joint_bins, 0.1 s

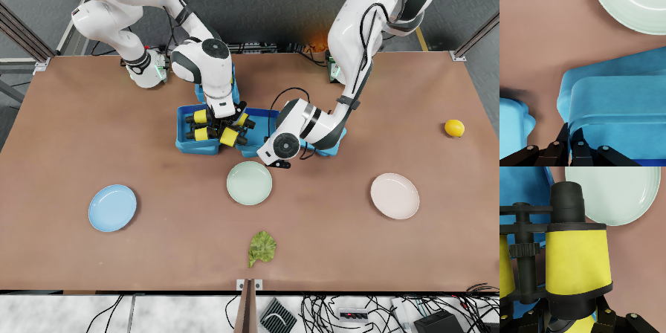R joints 35 13 14 -120 -19 132 -4, 404 -112 178, 17 -11 -98, 90 -39 20, 48. L joints -39 36 1 -91 -14 102 -24, 415 132 114, -47 5 -88, -13 -99 1, 6. Camera 823 19 936, -33 -1 -94, 0 100 -1

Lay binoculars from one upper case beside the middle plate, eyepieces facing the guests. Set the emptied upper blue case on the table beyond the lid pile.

126 126 125 127 130 126 134 24 128 125 128 128 128 126 128 1
